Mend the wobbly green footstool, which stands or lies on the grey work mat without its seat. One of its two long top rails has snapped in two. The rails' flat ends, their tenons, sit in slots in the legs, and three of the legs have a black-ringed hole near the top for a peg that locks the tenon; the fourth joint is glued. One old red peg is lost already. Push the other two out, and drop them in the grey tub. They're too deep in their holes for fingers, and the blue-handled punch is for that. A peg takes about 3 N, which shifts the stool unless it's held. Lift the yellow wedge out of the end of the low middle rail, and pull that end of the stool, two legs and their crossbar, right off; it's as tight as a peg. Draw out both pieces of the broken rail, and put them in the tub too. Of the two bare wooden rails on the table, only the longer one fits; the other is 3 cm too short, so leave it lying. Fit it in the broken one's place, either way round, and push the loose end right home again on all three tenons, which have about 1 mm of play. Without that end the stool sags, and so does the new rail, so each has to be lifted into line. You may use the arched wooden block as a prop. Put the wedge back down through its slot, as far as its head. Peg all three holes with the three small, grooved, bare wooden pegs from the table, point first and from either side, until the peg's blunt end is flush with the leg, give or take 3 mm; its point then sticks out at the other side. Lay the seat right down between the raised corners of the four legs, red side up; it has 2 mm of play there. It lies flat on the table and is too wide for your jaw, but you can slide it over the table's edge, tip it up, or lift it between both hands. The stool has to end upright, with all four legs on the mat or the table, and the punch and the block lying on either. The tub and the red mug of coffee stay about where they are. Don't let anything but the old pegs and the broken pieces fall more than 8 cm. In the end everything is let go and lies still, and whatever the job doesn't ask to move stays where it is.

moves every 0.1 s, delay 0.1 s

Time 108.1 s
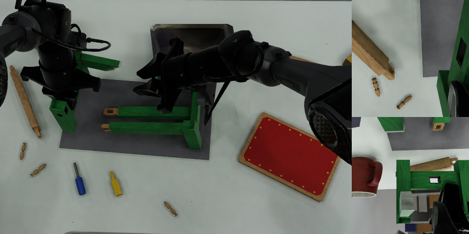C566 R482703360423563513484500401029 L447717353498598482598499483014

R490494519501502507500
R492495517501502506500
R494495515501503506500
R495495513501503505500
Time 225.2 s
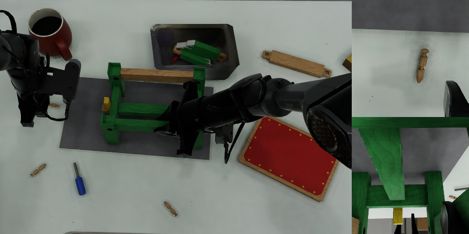C566 R492719343431572507490501400014 L431729354497600496498496400021

R505506498 L496494473502477503500
R505506498 L497496474503477504500
R505506498 L497498474503477504500
R505506498 L497500474503477504500
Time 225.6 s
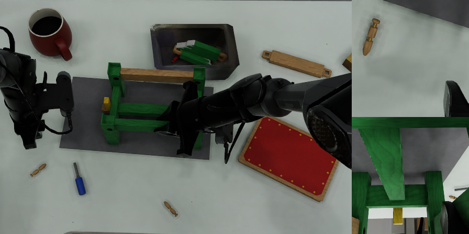C566 R492719343431572507490501400014 L430727341494599492524494403021

R505506498 L497503475503477503500
R505506498 L498505476503477503500
R505506498 L499503486503484502500
R505506498 L499505490503486501500
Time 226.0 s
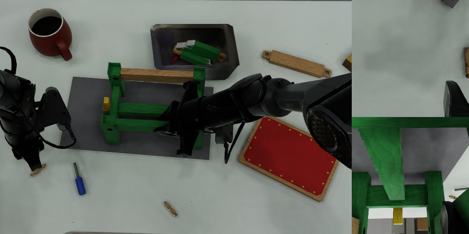C566 R492719343431572507490501400014 L428728330491599489549495413021

R505506498 L499506492503488501500
R505506498 L499508491503488501500
R505506498 L499507493503490501500
R505506498 L499509497503492501500
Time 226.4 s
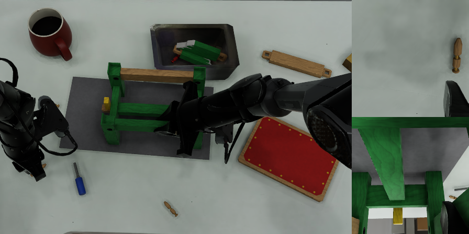C566 R492719343431572507490501400014 L428729325490599488560497420021

R505506498 L499510500502495500500
R505506498 L500511500502496500500
R505506498 L500511500502497500500
R505506498 L499511500502497500500
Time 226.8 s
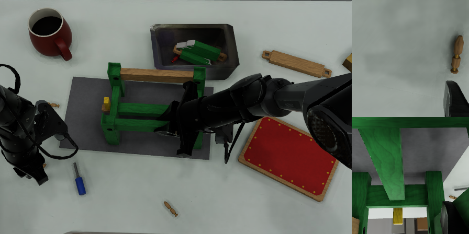C566 R492719343431572507490501400014 L427731324490599489565498424021

R505506498 L499512500501497500500
R505506498 L499509501
R505506498 L500506502
R505506498 L500504504
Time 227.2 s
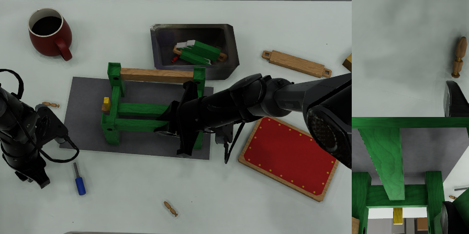C566 R492719343431572507490501400014 L427734323489599489567499426021

R505506498 L500504504
R505506498 L500503504
R505506498 L500503504
R505506498 L500502504
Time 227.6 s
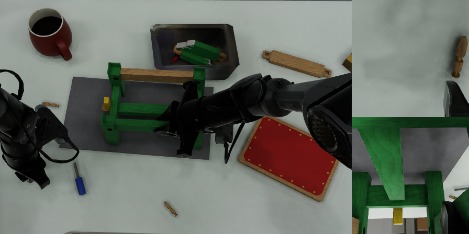C566 R492719343431572507490501400014 L427734323489599488567498426021

R505506498 L500502503
R505506498 L500501503
R505506498 L500500502
R505506498 L500500502
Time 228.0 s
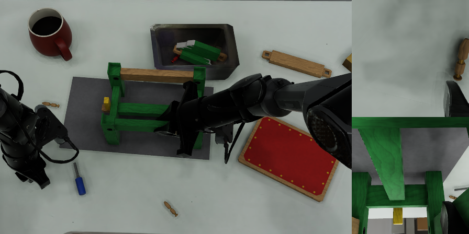C566 R492719343431572507490501400014 L427735323490599489567499426021

R505506498
R505506498
R505506498
R505506498
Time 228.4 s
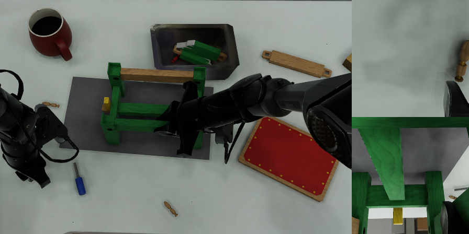C566 R492719343431572507490501400014 L427735323490599489567499426021

R505506498
R505506498 L500503500
R505506498 L499507500
R505506498 L499506500
R505506498 L499506501
R505506498 L499507500
R505506498 L499507500
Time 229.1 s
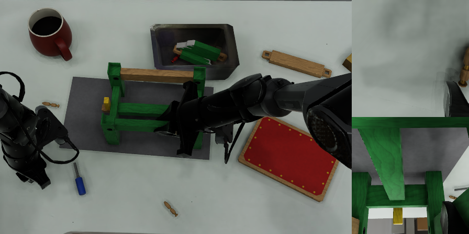C566 R492719343431572507490501400014 L426737323490599489567499426021

R505506498 L500505500
R505506498 L500502500
R505506498 L500502501
R505506498 L500502500
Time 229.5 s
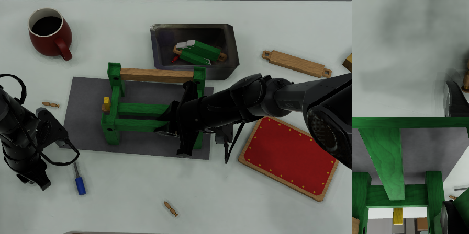C566 R492719343431572507490501400014 L426738323490599489567499426021

R505506498 L500503500
R505506498 L500504500
R505506498 L500503500501500500478
R505506498 L500502500501500500478
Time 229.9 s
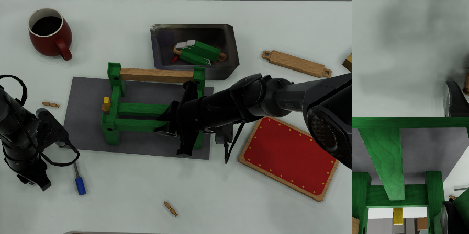C566 R492719343431572507490501400014 L426739323490599489567499426015

R505506498 L500502499500500499491
R505506498 L501499499500500499495
R505506498 L501499498500500499495
R505506498 L502499498500500499495
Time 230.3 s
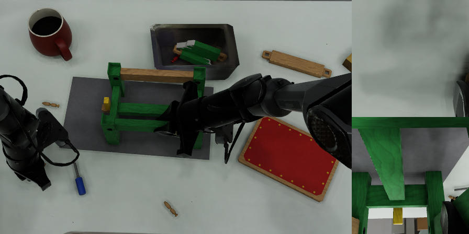C566 R492719343431572507490501400014 L426739324490599490567499426006

R505506498 L501499498
R505506498 L501499498
R505506498 L501499498
R505506498 L501499498
R505506498
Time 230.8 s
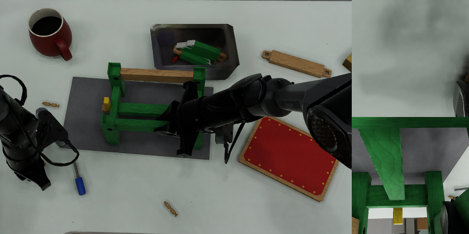C566 R492719343431572507490501400014 L426739324490599490567499426006

R505506498
R505506498
R505506498
R505506498
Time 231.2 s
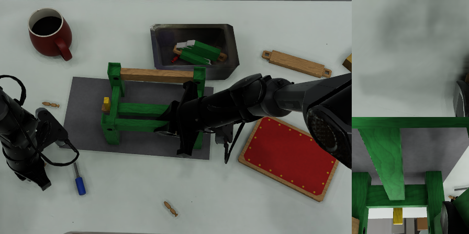C566 R492719343431572507490501400014 L426739324491599490567499426006

R505506498
R505506498
R505506498
R505506498
R505506498 L501489500
R505506498 L503478500
R505506498 L508462504499494499494
R505506498 L512451506497488498494
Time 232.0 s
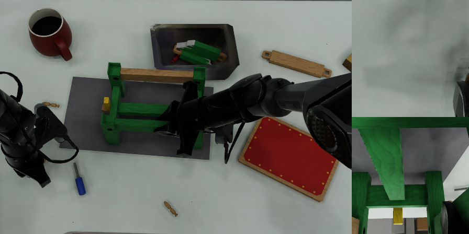C566 R492719343431572507490501400014 L427735325491599492568500427006

R505506498 L520446511496482496494
R505506498 L528445518496479495495
R505506498 L536451525496478495495
R505506498 L541455528496478495494
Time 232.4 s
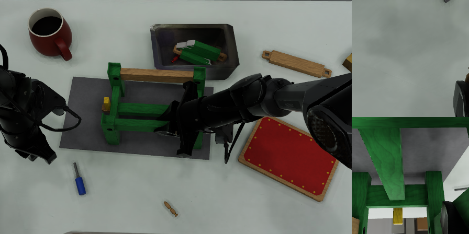C566 R492719343431572507490501400014 L433718329497599488580495440006

R505506498 L540466528496479496494
R505506498 L538475526496481496494
R505506498 L535482524496483497495
R505506498 L535490523496484497494
